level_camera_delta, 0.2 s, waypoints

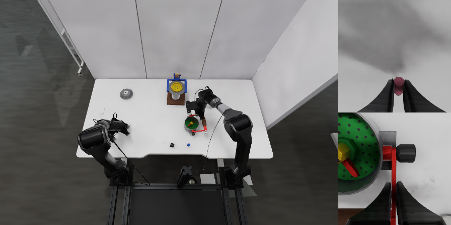R 185 975 512, -7 100 -1, -8 0 100, 5. L -263 1007 438, 31 88 36, -71 -4 70, 10. Camera 1043, 1 88 47, 100 -1 0

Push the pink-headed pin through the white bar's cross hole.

R500500500500500500495 L537479520516537522490
